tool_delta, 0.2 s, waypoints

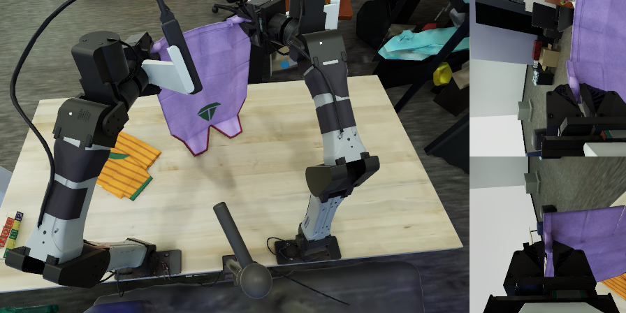R 12 394 616, -59 28 76, 18 96 -22, 11. L -187 386 496, 13 25 96, 22 94 -27, 12. Camera 851, -1 87 48, 100 1 0

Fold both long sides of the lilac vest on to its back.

R506478534513508503489 L487479519500513502488
